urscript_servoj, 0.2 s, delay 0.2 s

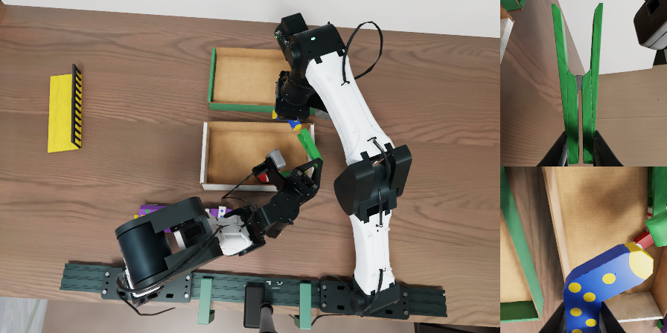R joints 26 132 134 -90 -11 115, 392 -36 161, -6 18 -98, -100 0 6, 18. L joints -63 108 36 61 -27 -86, 279 -116 146, 81 -56 -16, 4 -21 98, 15. Camera 10 23 925, 31 1 -95, 6 -100 1
servoj([0.4464, 2.3036, 2.3305, -1.5763, -0.1884, 2.0093]) # right
rq_move(204) # right
servoj([-1.1048, 1.8770, 0.6225, 1.0692, -0.4707, -1.5021]) # left
rq_move(213) # left

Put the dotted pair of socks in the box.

servoj([0.4481, 2.2808, 2.3192, -1.5646, -0.1914, 2.0082]) # right
rq_move(255) # right
servoj([-1.0564, 1.8672, 0.6121, 1.0755, -0.4249, -1.4905]) # left
rq_move(255) # left
